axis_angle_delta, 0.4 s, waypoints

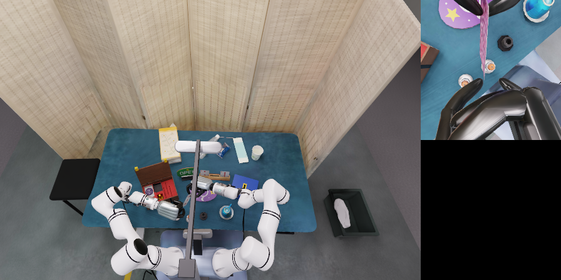R 326 55 196, -65 65 -39, 66 74 13, 1, tips -18 106 103, -40 111 133, -43 79 93, -54 79 74, -68 84 61. L 263 96 191, 18 -38 -91, -65 -74 19, 20, tips 29 97 115, 53 116 134, 49 78 87, 63 78 74, 72 83 55. Camera -123 -33 1402, 56 -2 -83, 0 -100 2

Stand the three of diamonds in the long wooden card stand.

right position: 4.8 -3.9 -2.2; rotation: -0.58 -0.38 -0.72 18.7; gripper: 0.0; index: 0.0 0.0 0.0; middle: 0.0 0.0 0.0; ring: 0.0 0.0 0.0
left position: -0.1 1.4 -1.3; rotation: 0.34 0.63 0.70 24.3; gripper: 3.0; thumb: 0.1 -0.1 0.1; index: 0.0 0.2 0.1
